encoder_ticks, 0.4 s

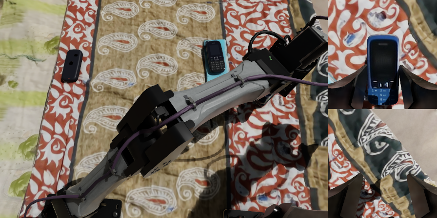R joints -38 93 84 -52 -2 -4, 296 -456 165, 40 -27 -88, -55 -83 1, 74. L joints -54 142 125 -29 -9 -10, 386 -262 69, 54 -47 -70, -65 -76 1, 51. Camera 57 -2 646, 35 6 -94, 8 -100 -4
1616,3108,3000,1459,2026,2000,74,1436,3660,3472,1722,1943,1934,51

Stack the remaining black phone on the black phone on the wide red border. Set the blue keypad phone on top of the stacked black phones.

1616,3108,3000,1459,2026,2000,74,1434,3680,3438,1755,1933,1933,18
